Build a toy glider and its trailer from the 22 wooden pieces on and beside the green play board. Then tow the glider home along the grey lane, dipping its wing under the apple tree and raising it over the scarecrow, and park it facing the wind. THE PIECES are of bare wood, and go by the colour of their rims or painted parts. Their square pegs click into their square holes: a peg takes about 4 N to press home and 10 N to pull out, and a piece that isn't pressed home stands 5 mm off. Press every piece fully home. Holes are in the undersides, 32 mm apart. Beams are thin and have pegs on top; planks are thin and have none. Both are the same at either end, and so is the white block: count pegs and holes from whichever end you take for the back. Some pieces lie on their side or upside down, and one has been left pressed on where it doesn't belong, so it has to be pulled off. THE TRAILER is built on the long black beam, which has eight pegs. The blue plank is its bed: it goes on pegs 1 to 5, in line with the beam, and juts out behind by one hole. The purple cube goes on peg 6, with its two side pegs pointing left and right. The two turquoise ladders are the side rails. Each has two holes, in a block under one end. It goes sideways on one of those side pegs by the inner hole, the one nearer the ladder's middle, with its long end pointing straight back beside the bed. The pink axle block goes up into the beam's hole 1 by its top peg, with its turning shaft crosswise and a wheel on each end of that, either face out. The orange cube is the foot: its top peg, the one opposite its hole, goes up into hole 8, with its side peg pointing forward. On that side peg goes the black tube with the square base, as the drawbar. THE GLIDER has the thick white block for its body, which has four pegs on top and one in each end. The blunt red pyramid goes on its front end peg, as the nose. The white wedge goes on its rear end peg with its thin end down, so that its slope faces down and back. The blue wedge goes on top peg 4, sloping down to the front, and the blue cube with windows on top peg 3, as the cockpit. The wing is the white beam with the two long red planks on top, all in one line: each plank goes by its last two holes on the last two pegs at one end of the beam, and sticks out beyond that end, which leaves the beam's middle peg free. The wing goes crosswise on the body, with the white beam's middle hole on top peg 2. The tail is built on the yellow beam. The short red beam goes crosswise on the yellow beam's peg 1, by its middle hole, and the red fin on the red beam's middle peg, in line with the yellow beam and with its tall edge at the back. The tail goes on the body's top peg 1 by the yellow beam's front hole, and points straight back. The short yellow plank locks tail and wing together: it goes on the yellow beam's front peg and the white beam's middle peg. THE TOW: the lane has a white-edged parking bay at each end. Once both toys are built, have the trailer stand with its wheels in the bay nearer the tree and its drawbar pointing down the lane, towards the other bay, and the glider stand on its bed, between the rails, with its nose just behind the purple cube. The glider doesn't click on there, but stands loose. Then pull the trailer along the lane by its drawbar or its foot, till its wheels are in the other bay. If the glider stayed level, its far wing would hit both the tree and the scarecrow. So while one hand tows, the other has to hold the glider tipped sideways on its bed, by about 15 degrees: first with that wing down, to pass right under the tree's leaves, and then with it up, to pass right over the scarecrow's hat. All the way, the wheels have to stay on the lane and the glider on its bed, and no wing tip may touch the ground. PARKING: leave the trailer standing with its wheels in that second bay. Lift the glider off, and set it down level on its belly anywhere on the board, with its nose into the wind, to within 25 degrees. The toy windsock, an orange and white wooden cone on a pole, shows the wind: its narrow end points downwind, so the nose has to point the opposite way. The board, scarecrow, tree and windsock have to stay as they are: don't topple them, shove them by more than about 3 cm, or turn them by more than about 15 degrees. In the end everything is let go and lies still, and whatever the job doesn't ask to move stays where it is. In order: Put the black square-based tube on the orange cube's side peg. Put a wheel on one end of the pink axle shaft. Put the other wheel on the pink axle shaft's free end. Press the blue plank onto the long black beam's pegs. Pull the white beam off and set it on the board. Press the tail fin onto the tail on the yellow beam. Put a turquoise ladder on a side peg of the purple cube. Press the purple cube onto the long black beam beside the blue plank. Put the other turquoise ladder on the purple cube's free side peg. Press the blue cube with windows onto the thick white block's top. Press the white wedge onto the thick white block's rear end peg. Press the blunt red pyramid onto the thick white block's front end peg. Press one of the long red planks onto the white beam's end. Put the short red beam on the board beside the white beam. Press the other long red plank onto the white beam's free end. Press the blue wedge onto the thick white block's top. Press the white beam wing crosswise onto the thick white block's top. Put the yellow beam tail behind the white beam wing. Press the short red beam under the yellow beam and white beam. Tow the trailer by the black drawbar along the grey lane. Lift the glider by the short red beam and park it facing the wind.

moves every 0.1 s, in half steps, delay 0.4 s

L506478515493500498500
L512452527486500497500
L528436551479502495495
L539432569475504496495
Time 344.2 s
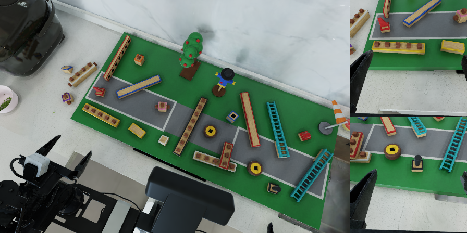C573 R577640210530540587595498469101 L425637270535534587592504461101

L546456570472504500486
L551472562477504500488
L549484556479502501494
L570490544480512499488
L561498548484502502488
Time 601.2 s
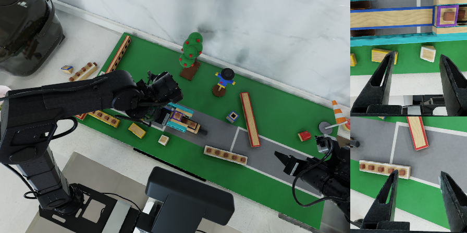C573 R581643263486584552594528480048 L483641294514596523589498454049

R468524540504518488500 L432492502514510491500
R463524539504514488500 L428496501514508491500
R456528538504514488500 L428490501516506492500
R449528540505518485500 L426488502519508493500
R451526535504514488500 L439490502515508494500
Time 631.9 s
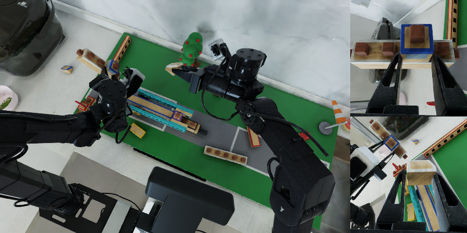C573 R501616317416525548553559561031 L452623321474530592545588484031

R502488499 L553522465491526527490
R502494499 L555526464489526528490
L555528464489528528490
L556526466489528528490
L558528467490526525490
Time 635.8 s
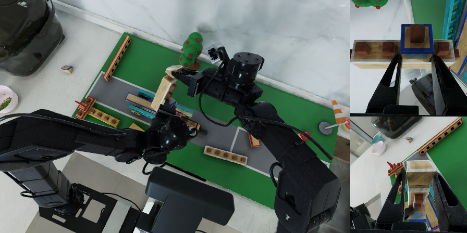C573 R501616316420528553559555559030 L492637301507549587460581457031

R499506498500500500490
R497506499
R497504499
R497504499
R497504499
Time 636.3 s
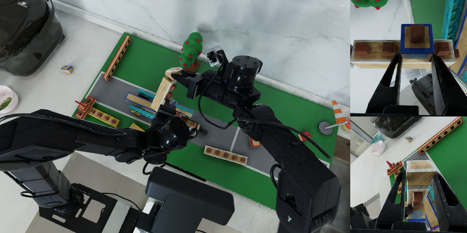C573 R501617316420528553559555560030 L492637301507549587460581457031

R497504499
R497504499
R499504498
hold
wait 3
R501492504
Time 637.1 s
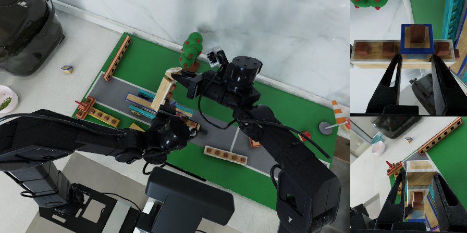C573 R501617316420528553559555560030 L492637301507549587460581457031

R505484509
R506482511
R506486511
R501496504
R498502501
R497506499
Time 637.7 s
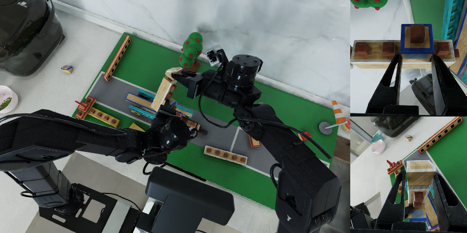C573 R502615316420528553559555559030 L492637301507549587460581457031

R499508498
R499506498
R502502499
R502504499
R501506497
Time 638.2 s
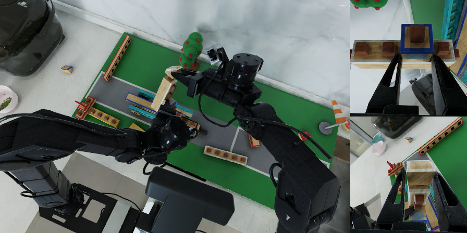C573 R501617316420528552558555559030 L492637301507549587460581457031

R501506497
R502504499
hold
hold
R504494505
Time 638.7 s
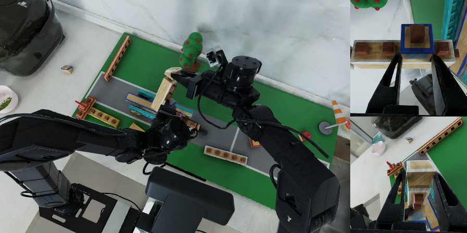C573 R501617316420527553558555560030 L492638301507550587460581457031

R508486510
R510488509
R507490508
R503496503
R501498502
R500502500
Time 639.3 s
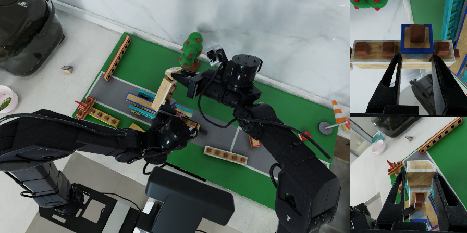C573 R501616316420528552558555560030 L492638301507549587460581457031

R501506497
R502506499
R502502499
R502506499
R502508499
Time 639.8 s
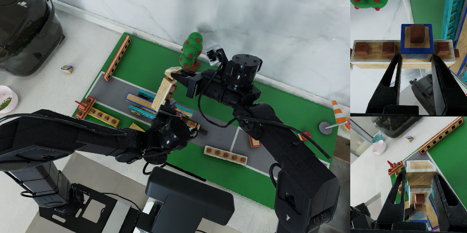C573 R501617316420528552558555560030 L492638301507550587460581457031

R502506499
R502504499
R502504499
R502504499
R502504499
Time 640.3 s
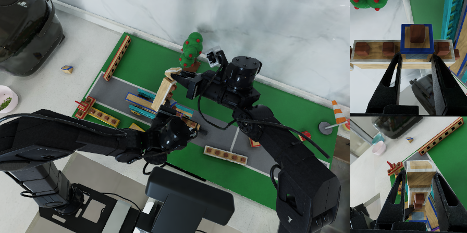C573 R501617316420527553558555560030 L492638301507550587460581457031

R502504499
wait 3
R503498503
R507494506
R507490508
R506488511
R505486509
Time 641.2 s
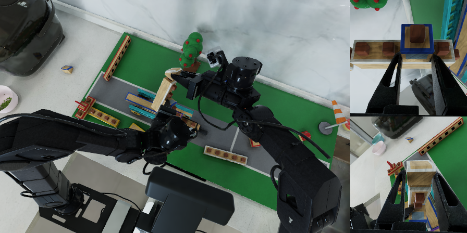C573 R501617315420528553558555560030 L492638301507550587460581457031

R505486507506502500490
R505486507506502500490
R504484505
R504486505
R504486505
